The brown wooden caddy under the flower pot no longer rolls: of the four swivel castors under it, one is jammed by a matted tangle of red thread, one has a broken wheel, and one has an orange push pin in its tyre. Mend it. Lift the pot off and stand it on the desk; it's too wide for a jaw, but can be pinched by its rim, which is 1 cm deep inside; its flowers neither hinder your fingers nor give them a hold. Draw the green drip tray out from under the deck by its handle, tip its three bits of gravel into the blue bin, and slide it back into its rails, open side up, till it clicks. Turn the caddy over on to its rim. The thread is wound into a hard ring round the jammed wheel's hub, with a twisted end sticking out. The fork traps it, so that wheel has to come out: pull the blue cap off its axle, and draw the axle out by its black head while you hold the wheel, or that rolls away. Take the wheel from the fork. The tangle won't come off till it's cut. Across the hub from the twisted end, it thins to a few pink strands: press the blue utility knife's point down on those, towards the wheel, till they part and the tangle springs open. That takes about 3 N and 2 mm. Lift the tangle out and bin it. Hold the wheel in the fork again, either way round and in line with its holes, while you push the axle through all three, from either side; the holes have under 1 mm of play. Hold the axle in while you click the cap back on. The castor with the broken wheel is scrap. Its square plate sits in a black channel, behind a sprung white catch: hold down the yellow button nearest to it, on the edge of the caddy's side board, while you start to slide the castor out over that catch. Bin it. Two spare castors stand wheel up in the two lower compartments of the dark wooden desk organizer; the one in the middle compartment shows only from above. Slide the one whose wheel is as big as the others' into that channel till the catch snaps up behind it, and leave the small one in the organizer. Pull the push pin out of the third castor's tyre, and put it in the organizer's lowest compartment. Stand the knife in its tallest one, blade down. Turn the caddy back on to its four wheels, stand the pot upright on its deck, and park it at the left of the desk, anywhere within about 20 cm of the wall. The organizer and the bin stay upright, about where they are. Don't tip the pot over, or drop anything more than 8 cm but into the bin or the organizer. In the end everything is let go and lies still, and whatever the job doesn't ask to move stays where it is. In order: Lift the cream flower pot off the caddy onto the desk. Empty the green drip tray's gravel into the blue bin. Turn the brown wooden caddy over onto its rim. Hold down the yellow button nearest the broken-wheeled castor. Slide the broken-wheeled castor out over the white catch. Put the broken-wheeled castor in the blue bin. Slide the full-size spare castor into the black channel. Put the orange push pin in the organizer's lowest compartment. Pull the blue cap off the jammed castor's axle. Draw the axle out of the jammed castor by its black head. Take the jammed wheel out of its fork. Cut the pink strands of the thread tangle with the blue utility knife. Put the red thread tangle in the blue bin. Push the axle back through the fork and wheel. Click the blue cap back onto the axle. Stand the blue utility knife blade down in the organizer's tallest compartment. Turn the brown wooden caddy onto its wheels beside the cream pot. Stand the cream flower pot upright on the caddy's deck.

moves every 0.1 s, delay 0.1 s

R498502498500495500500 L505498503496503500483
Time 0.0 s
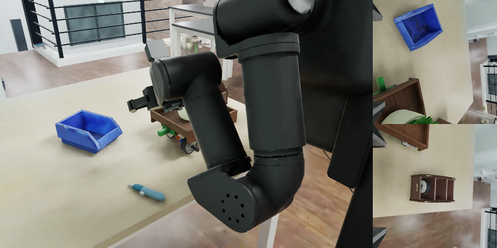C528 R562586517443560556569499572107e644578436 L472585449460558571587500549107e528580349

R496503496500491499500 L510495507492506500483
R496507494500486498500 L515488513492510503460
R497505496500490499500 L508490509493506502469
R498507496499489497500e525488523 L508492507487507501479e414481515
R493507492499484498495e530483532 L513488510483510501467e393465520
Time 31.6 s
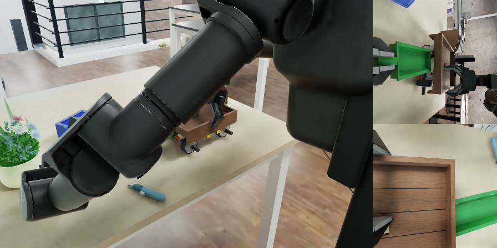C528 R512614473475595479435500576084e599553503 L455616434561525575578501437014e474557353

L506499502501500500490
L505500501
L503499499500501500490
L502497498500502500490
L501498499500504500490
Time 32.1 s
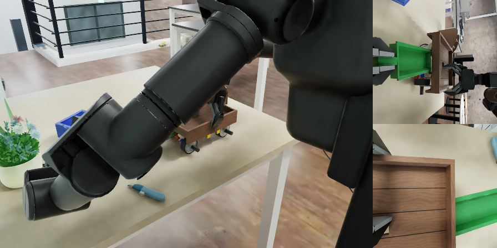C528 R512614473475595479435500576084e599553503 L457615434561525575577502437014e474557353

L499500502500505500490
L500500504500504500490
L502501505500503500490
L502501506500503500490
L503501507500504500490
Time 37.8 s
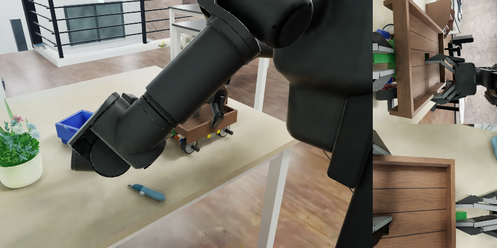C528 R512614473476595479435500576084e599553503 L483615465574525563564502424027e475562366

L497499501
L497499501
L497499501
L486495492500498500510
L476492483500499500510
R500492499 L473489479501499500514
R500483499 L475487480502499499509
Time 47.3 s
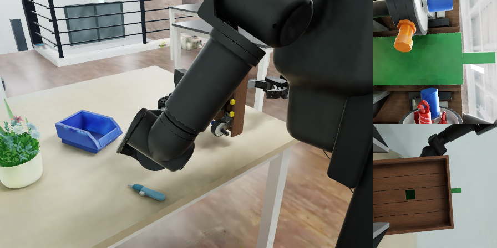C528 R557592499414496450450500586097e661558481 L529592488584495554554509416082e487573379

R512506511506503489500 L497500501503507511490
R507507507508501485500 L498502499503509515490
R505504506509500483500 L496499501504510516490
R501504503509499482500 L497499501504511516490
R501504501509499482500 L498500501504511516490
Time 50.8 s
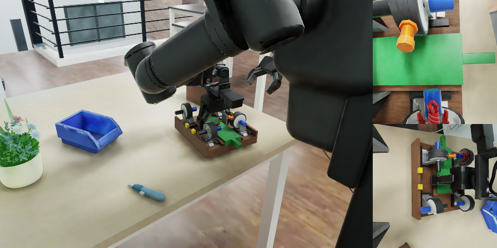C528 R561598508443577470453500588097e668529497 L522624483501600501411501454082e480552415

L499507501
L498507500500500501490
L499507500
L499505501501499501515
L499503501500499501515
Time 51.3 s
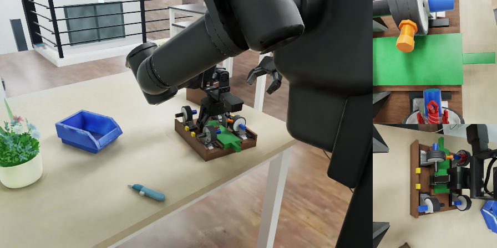C528 R561598508443577470453500588097e668529497 L522627483500600502411501455082e481553415

L499502500500499501514
L498503500500499501505
L497503500
L497503499
L497503499
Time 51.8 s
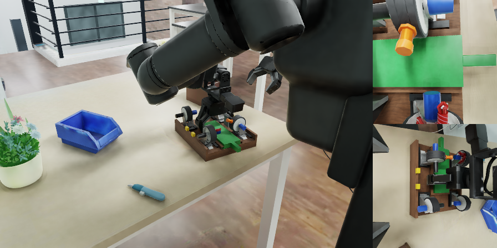C528 R561598508443577470453500588097e668529497 L523627483500600502411501455096e481553416

L497503499
L497503499
L497503499
L498503499
L499502499
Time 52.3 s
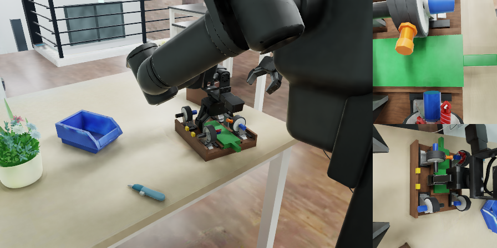C528 R561598508443577470453500588097e668529497 L522627483499600502411500454096e481553415

L499502500
hold
hold
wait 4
R495502498499500501480 L500486499
R491504495499500502480 L500471499
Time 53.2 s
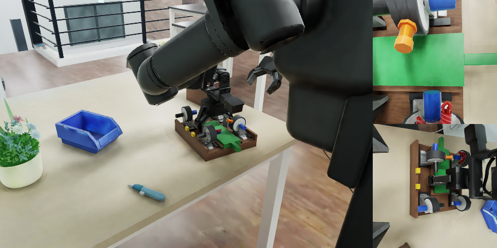C528 R560599508443577470453500588093e668530497 L522627482499600501411499454096e480552415

R488505493498500503460 L499461503
R488505493498501503463 L498460504
R487505493498501503473 L499460503
R491503496499500502490 L499474503e490483504
R489504495499500503464 L499483506500494496500e491485502
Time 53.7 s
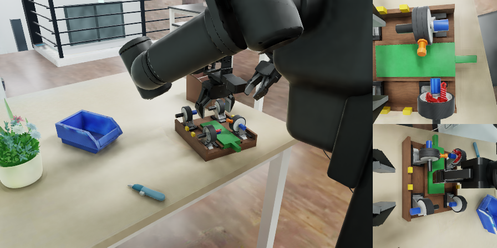C528 R556601505440574468454500589045e666536495 L523611482499600501411500454096e477549415

R485506492498500504465 L497486506499488495500
R481508488497501504466 L498488508499484493492
R481508490498501504484 L501492509499483491492
R481508490498500504500 L501496508498483490489e496499496
R481508490498500505500 L501497508498483490493e496498496
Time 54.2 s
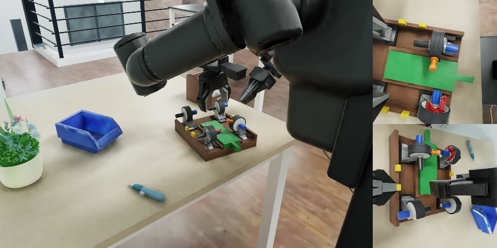C528 R547605501436569467454500589000e662544494 L524605486514599501427511432088e475547414

R488504493498500503500 L498496509498483492491
R495501497 L500496509498482492494
R498498500 L501496509498482491492
R499499500 L502496508498483490494
R499499499 L501496508499483490491
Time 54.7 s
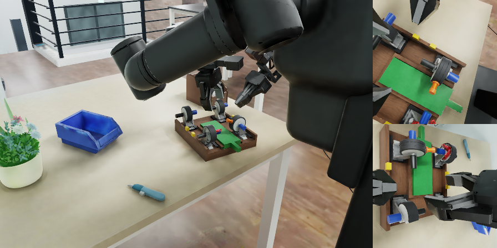C528 R545607499434567466455500589000e660548493 L524604491528596503454517413076e474549411

L501496508499482491494
L502496508498482491491
L502495508498483490494
L501495509498483490493
L501496509498483491495
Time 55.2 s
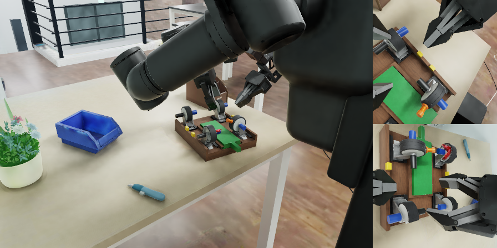C528 R545607499434567466455500589000e660548493 L524603495540591511483519403066e476553408

L502496508498483491500
L503495508499483490500
L502495509499482490500
L502495508498482490500
L503495508498483491500
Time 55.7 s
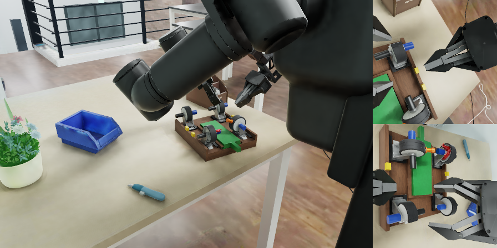C528 R544606499434567466454501589000e660548493 L525601499549584523520515403063e479559404

L502495509499483491500
L502496509499484490500
L502497508498484490500
L502505505499490494500
L502511502500496497500
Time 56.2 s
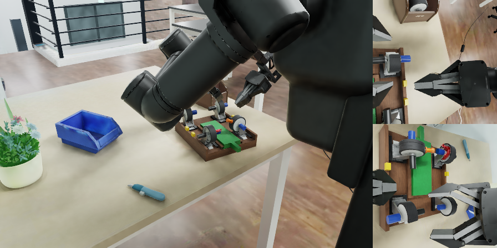C528 R544606499434567466454501589000e660548493 L526600503553578534545509411063e483564402

L500514500
L499511500
L500508500
L500507500500499499500
L500507500
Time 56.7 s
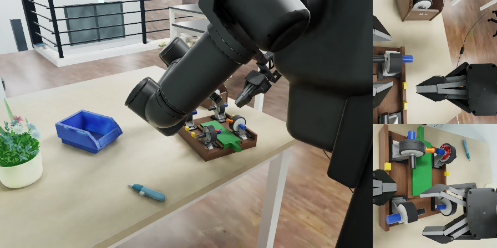C528 R544606499434567466454501589000e660548493 L526606504553577536548508412063e485566401

L500507500
L500505501
L500505501500499500500
L500503500
Le497497501
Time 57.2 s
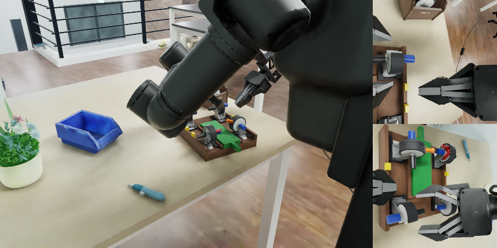C528 R544606499434567466454501589000e660548493 L526609504553576536549508413063e486567400

Le496497501
L498499500
L499498501
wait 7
R491511496 L503506502
R484519493501500500500 L506510504499500499500
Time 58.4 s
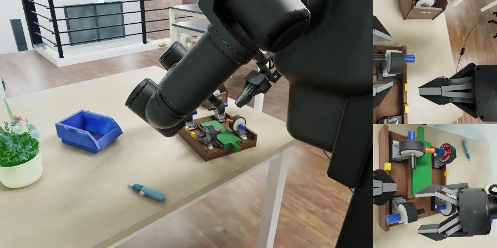C528 R544607499434567466454500589000e659548493 L526609504553576537549507413063e485566401

R485521492 L507511503
R492517498 L508513504
R498515501 L509514504499501499500
R501512502 L508512503
R502507501 L505510502
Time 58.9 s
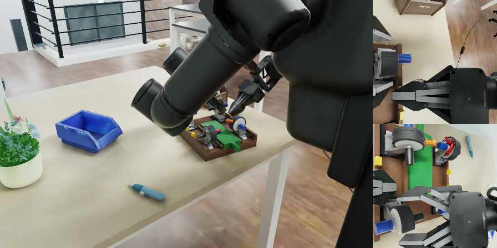C528 R539614496434566466454500589000e655555491 L529615506554576535549506413063e488567403

R502504501 L504509502
R502504501 L504509501
R502504502 L504509501e498498502
R502504502 L504508501e498497503
R502504501 L501507501
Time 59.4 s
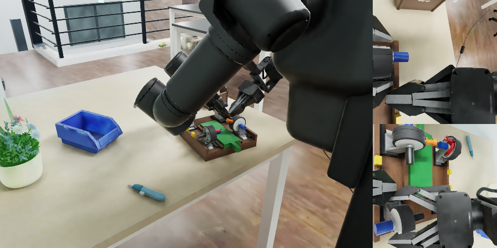C528 R539615496433566466454500589000e654555491 L531618507555576535549505413063e489567405

R502504501 L501506501
R502504502 L502504501
R502504502 L502502501
R502504501
R502504501
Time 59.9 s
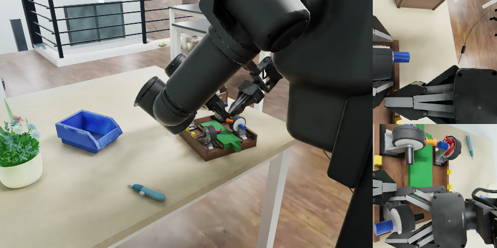C528 R538615496433566466454500589000e654555491 L532620508555576535548505413063e489567405

R502504501
R502504501
R502504501
R502504501
R502504501
R502504501 L499501501
R502504501 L498501503
R503504501 L497500505
R503504501 L496499507
R502504501 L496499507
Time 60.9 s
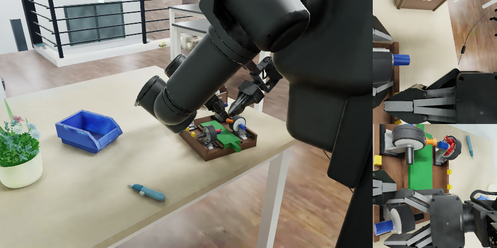C528 R538615496433566466454499589000e654555491 L531621509555576535548505413062e490566407

R502504501 L496499507
R503504501 L497498507e495493507
R503504501 L497498506e495492507
R502504501 L495499506
R502504501 L494500506
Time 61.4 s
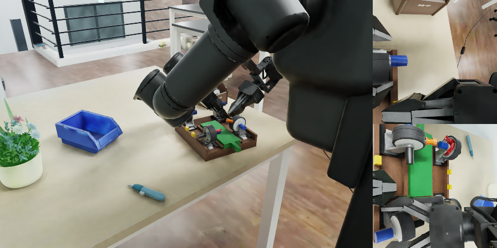C528 R538615496433566466454499589000e654555491 L530621512555576535548505413062e489564410

R503504501 L496499506
R503504501 L497498506
R503504501 L497498507
R502504501 L496498507
R502504501 L496499507
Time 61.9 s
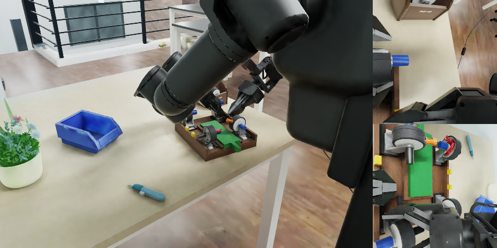C528 R538615496433566466454499589000e654555491 L528621515555576535548505413062e489563413

R503504501 L496499506e496492507
R503504501 L497498506e495491507
R503504501 L494498506
R502504501 L495499507
R502504501 L497499507
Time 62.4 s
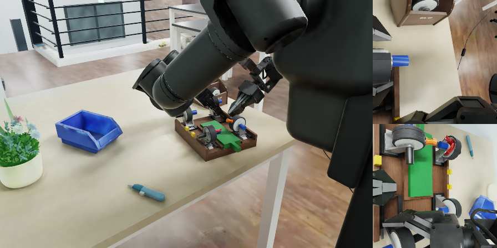C528 R538615496433566466454499589000e654555491 L527621518555576535548505413062e489560415

R503504501 L498499504500500500460
R503504501 L499499501500500500460
R503504501 L499499500500500500460
R502504501 L499499500500500500460
R502504501 L499499500500500500460
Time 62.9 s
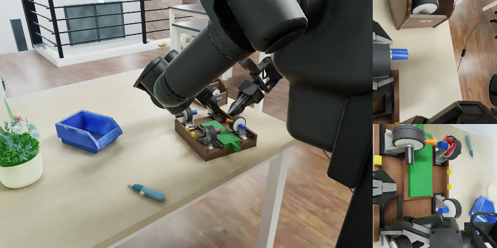C528 R538615496433566466454499589000e654555491 L526621519555576535548505413051e490560417

R503504501 L499499500500500500460
R503504501
R502504501
R502504501
R503504501
R503504501
R503504501
R502504501
R502504501
R503504501 L498499504
R503504501 L495499507
R509493505 L491480509500493500490
R516482508 L488461508499485500490
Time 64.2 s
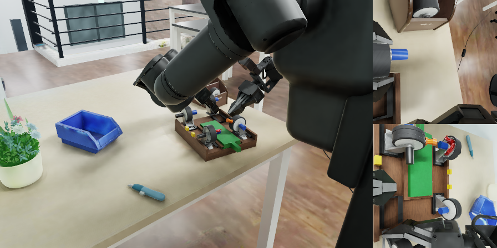C528 R539614496433566466454500589000e655554491 L524619520553577536552504415051e489559417

R515479515500505497514 L484456505500483500490
R510482517500509495510 L481463501501484499490
R505486513500507496508 L483476499500488499490e488496493
R502490513500507497513 L479486494500490499490e488496490
R500493515500510496513 L470491491500489501490
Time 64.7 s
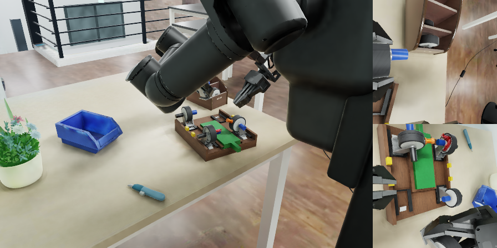C528 R544607502435570472464504593012e659549493 L516604521544577547570503429051e484558413

R499493517500511495509 L464494488499488500490
R498491515499510495515 L467496487499489499490
R498491515499510496513 L465497487499488500490
R497491515500510496509 L466497486499488500490
R498494511500507497500 L477498490500492500490
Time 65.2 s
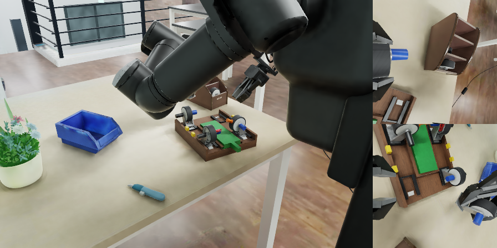C528 R545605510438576483483508598034e656550494 L499601515533578553583502445051e479558405

R497493511500507498514 L476498491500493500490
R499494513500509496514 L471499488499491499490
R498492515500510496509 L463498486499488499490
R497492511500506498500 L475499490500492500490
R498493511500507498509 L476499490500492500490
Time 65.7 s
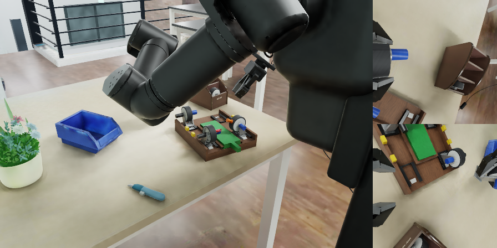C528 R544603516442581491498509600047e650554495 L485600509525578557591501458051e476559399

R500495514499509496509 L471499488499490500490
R498493515499510496506 L463498486499488500490
R498494512500507497500 L475498490500492499490
R498494511499507497500 L475500489499492499490
R500494515499510496500 L471501486499491500490
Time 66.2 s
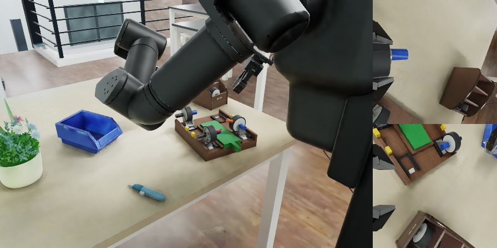C528 R545601521448585498513510599056e643557497 L471599503516579559596500473051e475559394

R498492516499511496500e485494512 L464500484499489500490
R498494512500507498500e494488514 L475500489499492500490
R501495517500508496500 L475501489500492500490
R500496515499510495500 L471502486500491500490
R499495519499511495500 L464503482499489499490
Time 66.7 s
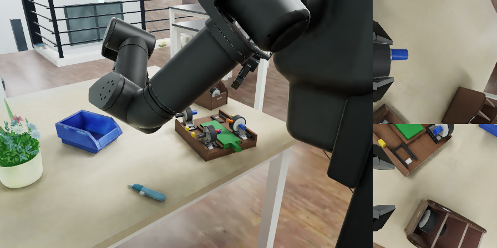C528 R544599526453588504528510596056e637556500 L458598498507580560599501487051e474560391

R499497513500507497500 L475502487499492499490
R496499512500507497500 L475502487499492500490
R494501513499509496500e487491510 L471502485499491500490
R493501516498510495500e486487513 L464502482499489500490
R497501513499507496500 L474502487499492500490
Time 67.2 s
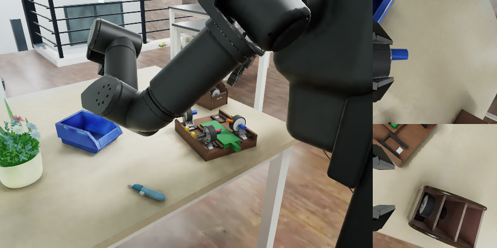C528 R542598534462592510544508589056e630551506 L442598490497580559600500504051e473559387

R494502513500508496500 L475503487499492500490
R491503513499510495500e488487511 L470503485499490500490
R489504514498510495500e486483513 L464502482499489500490e494494494
R496502514500507496500 L474502487499492500490e493494495
R493503514500508496500 L473502487499492500490
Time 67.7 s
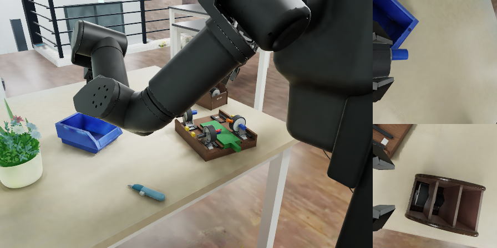C528 R539599539470594514556506582056e624546510 L430599484490581557598500517051e472558385

R489504515499510495500 L471504487500491500490
R488504515499510495500e479489507 L469506485499491500490
R493502510499507497500e490488506 L480504490499494500490
R497501509500505497500 L490510495
R497502510500506497500 L495515498
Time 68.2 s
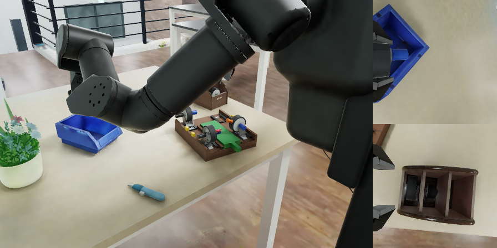C528 R534601545479596516567503574056e616543512 L419601479484582555596500528051e471557385

R494502508500506497500 L498519498
R495501506500504498500 L499517498
R497501505499503499500 L499514498
R498500506499503499500 L499512498500499500490
R498500505500503499500 L499511498
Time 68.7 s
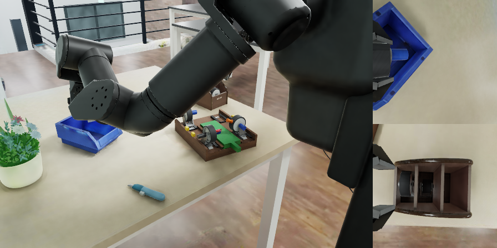C528 R532602548484597517573500569056e611542513 L418607478483582555596500529051e472559384

R497500504500503499500 L499510498
R498501503e497493503 L498509498
R498501503500502499500e497492503 L499508499
R501500505 L499507499
R501500503 L500505499499499500514
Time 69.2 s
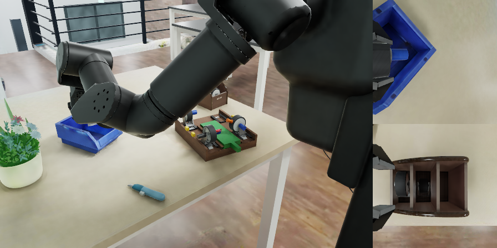C528 R531602550486597517575499566056e609540513 L417611478483581555596500530051e473560384

L500504498499499500512
L500503499500500500511
L499502499
L500502498
L500503498
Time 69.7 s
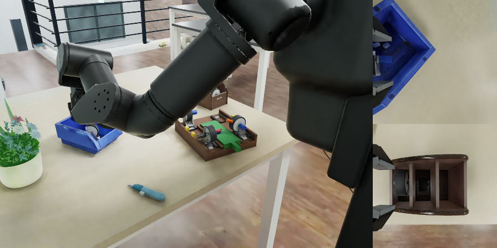C528 R531602550486597518575499566056e609539513 L417611478483581555596500530061e473560384

L499503498
L499503498
L499502498
L500502498
L500502498
L500502498
L499502498
L499502498
L499502499
L499502499
L499502499
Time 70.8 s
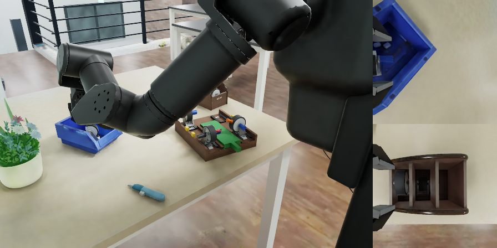C528 R531602550486597518575499566056e609539513 L417611478483582555595500530061e473560384

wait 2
R498507500
R496515501
R495519500499501500500
R495519500
R497518500
